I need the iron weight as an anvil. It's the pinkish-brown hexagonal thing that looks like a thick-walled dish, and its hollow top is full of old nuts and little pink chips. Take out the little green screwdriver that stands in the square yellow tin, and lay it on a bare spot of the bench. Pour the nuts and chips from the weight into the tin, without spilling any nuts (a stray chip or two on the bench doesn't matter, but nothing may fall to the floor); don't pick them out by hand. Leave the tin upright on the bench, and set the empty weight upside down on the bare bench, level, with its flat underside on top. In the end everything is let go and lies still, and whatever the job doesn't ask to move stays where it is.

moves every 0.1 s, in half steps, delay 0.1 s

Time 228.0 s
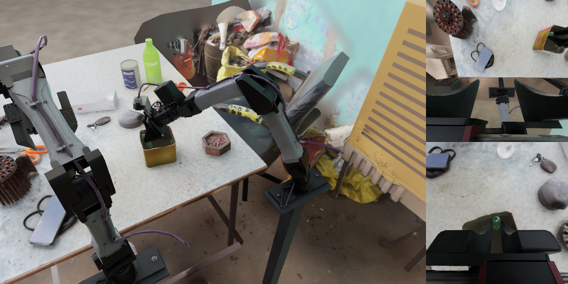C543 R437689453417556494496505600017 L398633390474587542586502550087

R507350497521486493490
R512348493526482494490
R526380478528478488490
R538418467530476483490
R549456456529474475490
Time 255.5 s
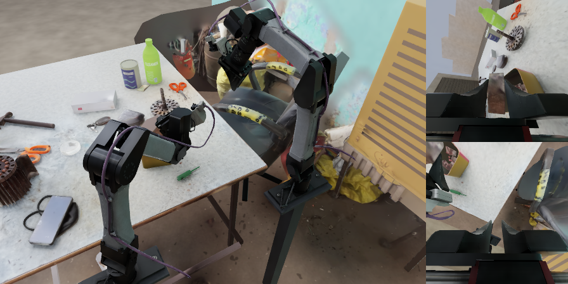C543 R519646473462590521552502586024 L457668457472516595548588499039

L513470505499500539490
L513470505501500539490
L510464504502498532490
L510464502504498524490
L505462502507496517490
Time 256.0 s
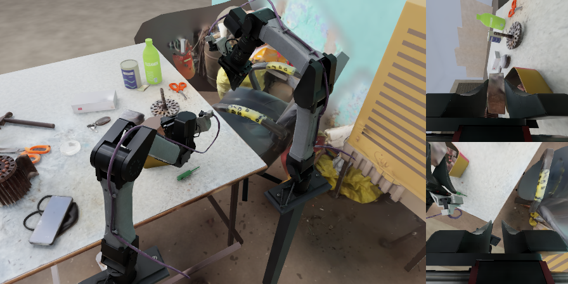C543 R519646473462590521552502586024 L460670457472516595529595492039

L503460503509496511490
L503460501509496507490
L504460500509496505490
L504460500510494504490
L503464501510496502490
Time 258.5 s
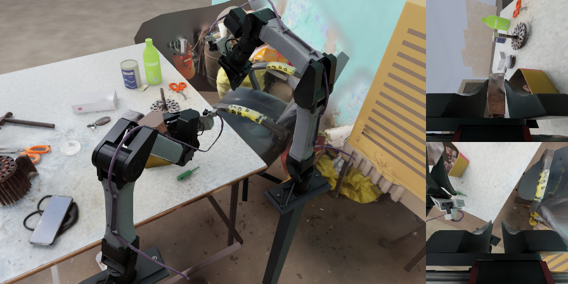C543 R519646473462590521552502586024 L463666458472513595522597494039

L585490516493530499490
L588494517493530499490
L588500517491530499490
L590506518489530500490
L568516517492524501490
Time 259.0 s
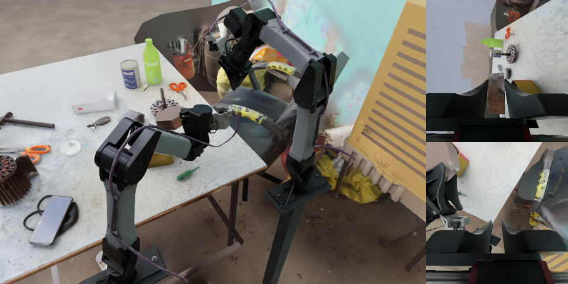C543 R519646473462590521552502586024 L480662460490517598521597486039

L568538517488526503490
L571564518484528504490
L573574519482530508490
L567596515482534508490
L556610513482534508490
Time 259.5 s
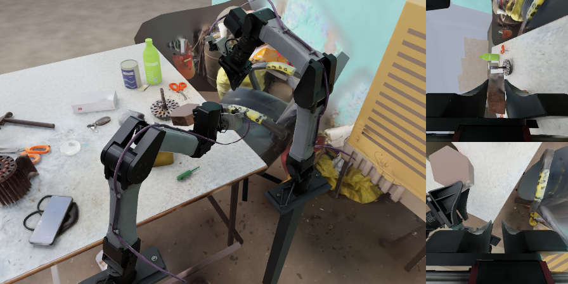C543 R519646473462590521552502586024 L493663462508520598519596479039

L547620513482534510490
L531608506483526511490
L524616501483524511490
L514616498485522511490
L510624498482522514490
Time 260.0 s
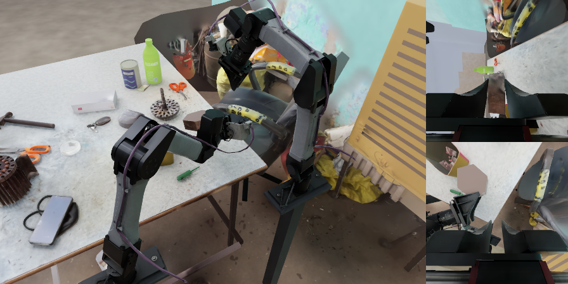C543 R519646473462590521552502586024 L503673464526522594516595474039

L502628495480518515490
L496606495484512513490
L493594494486508513490
L489588494488506512490
L486590493488504512490
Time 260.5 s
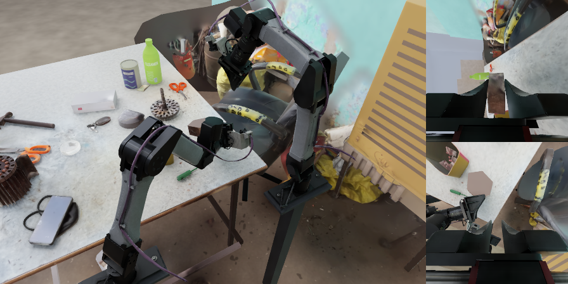C543 R519646473462590521552502586024 L506682465534525591512594469039

L484592492488504512490
L482592493486502513490
L482586493486502513490
L480584493487502510490
L480582493489500509490
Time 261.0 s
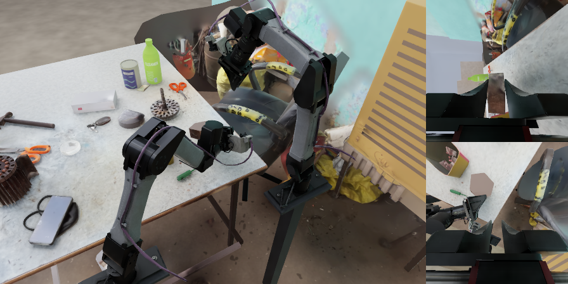C543 R519646473462590521552502586024 L507686465536526590511594469039

L479582491488500512490
L478582490486500513490
L478574490488500512490
L478570490488500512490
L479570491488500512490
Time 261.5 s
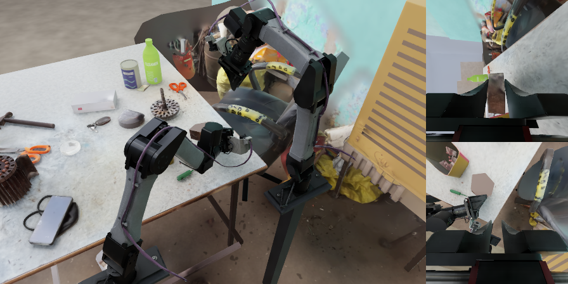C543 R519646473462590521552502586024 L507688465536526590511594469039

L479570491487500510490
L481562491489500509490
L489536494493500505490
L497508499
hold
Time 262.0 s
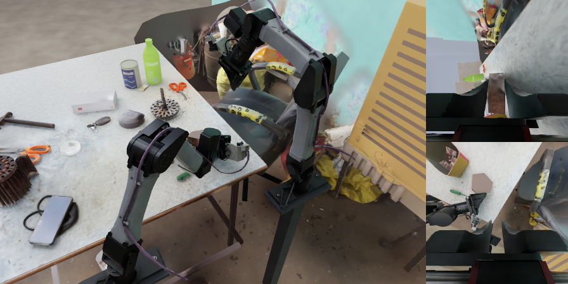C543 R519646473462590521552502586024 L505696464535532588506593464039

hold
L500502500500498500530
L500502500500498500530
L500506500500500500526
L499512498
L500516496496498495500
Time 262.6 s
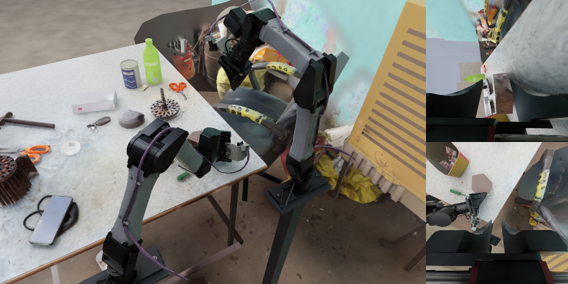C543 R519646473462590521552502586024 L505695464535531589506594465068

L502524490492498492500
L507526475488500481500
L510526461483500470500
L518524445478500464500
L528508438481502460500
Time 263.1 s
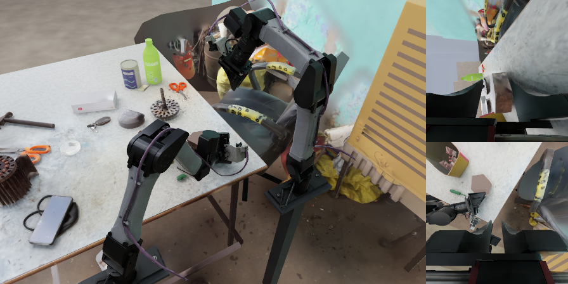C543 R519646473462590521552502586024 L504698462535531588512592463068

L536480431483502466500
L542462424486504473500
L534432431490502481500
L518412440494500485500
L505422456496496486500
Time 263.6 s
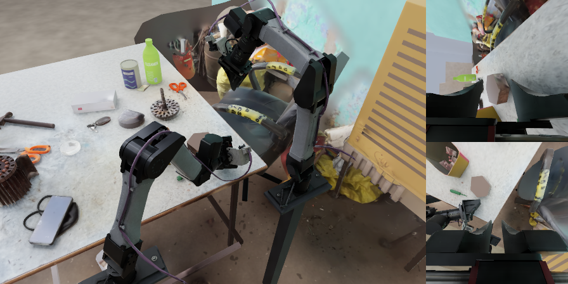C543 R519646473462590521552502586024 L509692450542532585522588457067

L501442467497496488500
L498480475492496492500
L496502480491496495500
L499506481491496495500
L499504483493498494500
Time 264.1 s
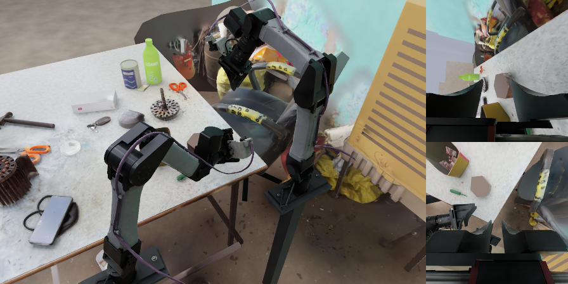C543 R519646473462590521552502586024 L509683447542529586525587458067

L501504482493498494500
L501502482494498496500
L501498487496498495500
L500496494
hold
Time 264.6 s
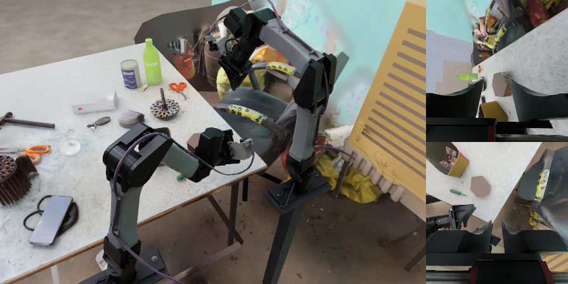C543 R519646473462590521552502586024 L510683445542530586526586456067

hold
hold
hold
hold
hold
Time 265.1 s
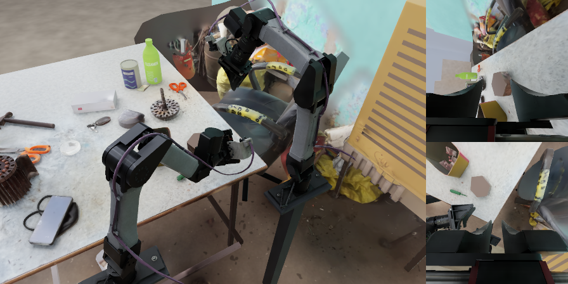C543 R519646473462590521552502586024 L509683445542530586528586456067

hold
hold
hold
hold
hold
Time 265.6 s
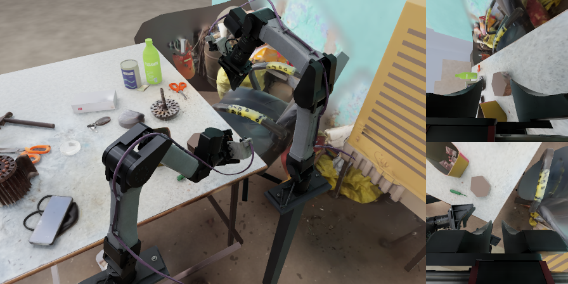C543 R519646473462590521552502586024 L509683445542531586528586456067

hold
hold
hold
hold
hold
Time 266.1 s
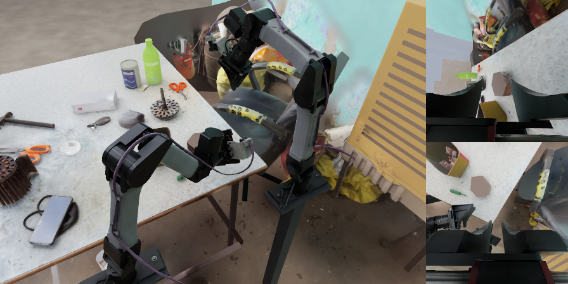C543 R519646473462590521552502586024 L509683445542531586528586456067

done
